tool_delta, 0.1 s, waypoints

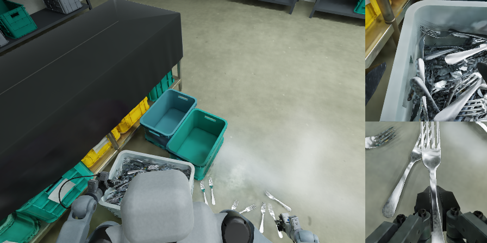R 549 1383 267, -7 88 47, 99 0 16, 8. L -444 1111 477, 12 61 78, 99 1 -16, 101. Camera 1471, -2 79 62, 100 3 0

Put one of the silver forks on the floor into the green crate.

R527486494500500500492
